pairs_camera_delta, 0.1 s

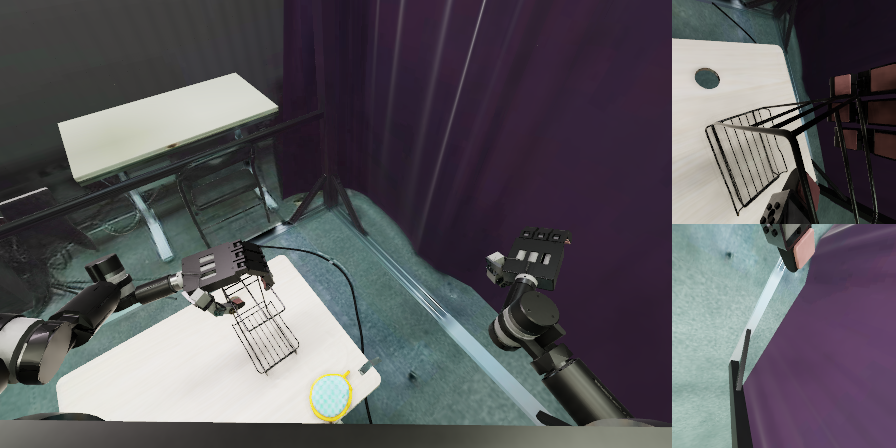R 521 144 903, -11 -12 99, 99 -7 10, 117, tips -37 84 167, 69 210 227, 65 238 202, 64 257 170. L -244 197 900, 78 62 -11, -51 52 -68, 63, tips -26 -97 158, -14 -165 175, -27 -186 150, -26 -201 120. Base. Camera 1033, -1 -67 -74

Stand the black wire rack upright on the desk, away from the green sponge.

R: position x=+1 y=+2 z=+2 rotation rx=+0.1 ry=-0.1 rz=+0.2 thumb thumb_x=+0 thumb_y=+0 thumb_z=+0 index index_x=+0 index_y=+0 index_z=+0 middle middle_x=+0 middle_y=+0 middle_z=+0 ring ring_x=+0 ring_y=+0 ring_z=+0 | L: position x=+0 y=-7 z=-6 grip=-1 thumb thumb_x=-1 thumb_y=+0 thumb_z=+0 index index_x=-2 index_y=+1 index_z=-1
